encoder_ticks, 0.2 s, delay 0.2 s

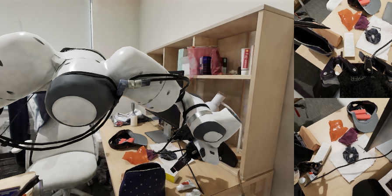R joints -35 65 32 -64 1 104 56, 675 -61 68, -20 55 -81, 94 35 0, 68. Camera 226 -487 469, 55 83 -14, 84 -55 2
1652,2788,2412,1314,2060,3226,2682,68

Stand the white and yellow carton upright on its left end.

1657,2805,2410,1293,2055,3265,2679,68
